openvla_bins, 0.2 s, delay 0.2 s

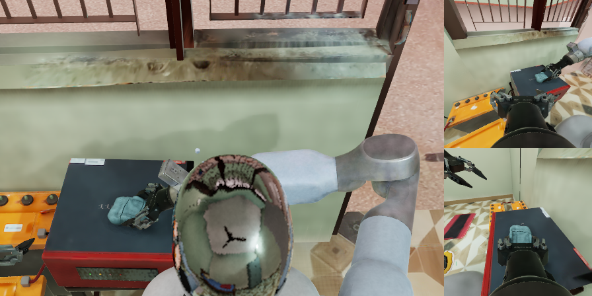R -229 157 1247, -73 29 61, 22 -76 62, 72. L -443 175 1079, 29 -23 93, 93 30 -21, 103. Camera 1710, 0 -63 -78

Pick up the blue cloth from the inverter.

140 105 114 129 138 138 160 128 128 128 128 128 128 255
